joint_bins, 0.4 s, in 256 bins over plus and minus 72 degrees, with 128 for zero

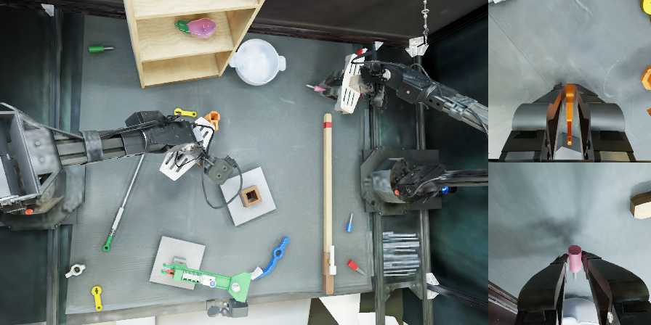R joints -58 2 41 18 37 126, 260 -248 32, 7 25 -96, -96 28 0, 12. L joints 16 8 33 -10 44 58, 73 128 29, -9 -14 -99, 80 -60 1, 8. Camera -4 200 850, 6 -26 -96, -1 -97 26

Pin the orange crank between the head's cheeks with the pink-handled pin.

139 126 123 117 121 103 2 129 115 116 131 153 124 0
